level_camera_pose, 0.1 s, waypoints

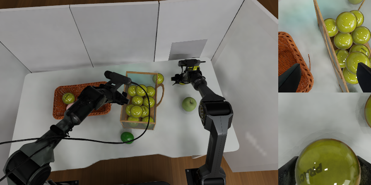R 249 920 528, -2 91 41, 100 0 6, 64. L -109 716 338, 20 87 45, 92 -1 -39, 75. Camera 956, -1 90 43, 100 1 0
R562730382498591541600500506064 L473679335520587545592499461075

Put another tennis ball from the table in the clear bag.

R553712384495587549599498514050 L457685336507590542599500484076
